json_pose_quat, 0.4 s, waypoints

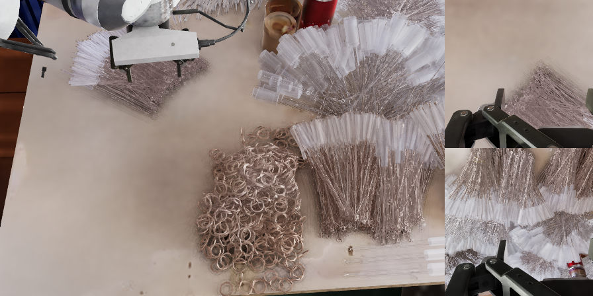R 344 -445 388, 46 -2 -89, 0 100 -3, 88. L 635 119 135, -1 2 -100, -15 99 2, 88. Camera -3 4 890, 53 -1 -85, -2 -100 0
{"right": {"position": [0.344, -0.445, 0.388], "rotation": [0.235, -0.005, 0.972, -0.012], "gripper": 0.088}, "left": {"position": [0.635, 0.119, 0.135], "rotation": [0.003, 0.073, -0.997, -0.009], "gripper": 0.088}}

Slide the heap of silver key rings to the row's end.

{"left": {"position": [0.547, 0.029, 0.140], "rotation": [0.004, 0.312, -0.950, -0.022]}}
